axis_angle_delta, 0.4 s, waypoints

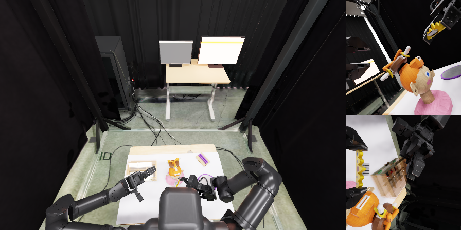R 287 -22 201, 40 80 -44, 88 -47 -4, 63. L 382 133 221, 51 -86 0, 44 25 -86, 22. Camera -42 38 1211, 68 -4 -73, -3 -100 2

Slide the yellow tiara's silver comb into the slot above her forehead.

right position: 2.4 -0.5 -1.7; rotation: -0.33 0.35 -0.87 27.2; gripper: 5.3
left position: 0.0 0.0 0.0; rotation: -0.06 0.18 0.98 0.1; gripper: 2.2
